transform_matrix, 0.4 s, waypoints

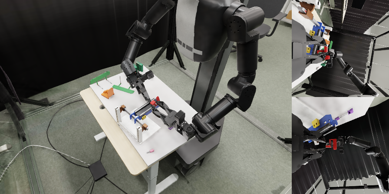R 333 -1 174, 16 98 9, 26 -13 96, 26. L 334 53 181, 15 -98 10, -96 -13 24, 25. Camera 788 645 964, -40 -59 -70, -83 56 0
right matrix: -0.952 0.262 0.159 0.333 0.128 -0.130 0.983 -0.001 0.278 0.956 0.090 0.174; gripper: 0.026
left matrix: 0.220 -0.963 0.155 0.334 0.131 -0.128 -0.983 0.053 0.967 0.237 0.098 0.181; gripper: 0.025

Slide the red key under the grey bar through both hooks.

right matrix: -0.956 0.247 0.159 0.340 0.132 -0.123 0.984 0.033 0.262 0.961 0.085 0.181; gripper: 0.025
left matrix: 0.220 -0.963 0.158 0.334 0.128 -0.132 -0.983 0.054 0.967 0.236 0.094 0.181; gripper: 0.000
